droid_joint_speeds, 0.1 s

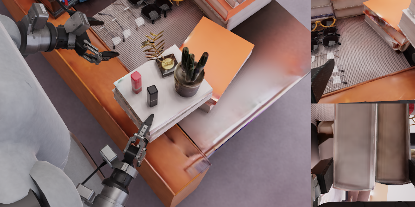R joints -92 59 -11 87 -75 -14 46, 263 -49 149, 88 48 -1, 1 1 100, 80. L joints 113 -73 -27 -121 -12 12 -1, 300 197 168, 79 -15 -59, -16 -99 4, 100. Camera 99 -306 1055, 20 30 -93, 83 -56 0

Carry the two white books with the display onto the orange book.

[0.39, -0.17, 0.01, -0.05, 0.06, 0.48, -0.22, 0.61, 0.00, 0.00, 0.00, 0.00, 0.00, 0.00, 0.00, 0.00]
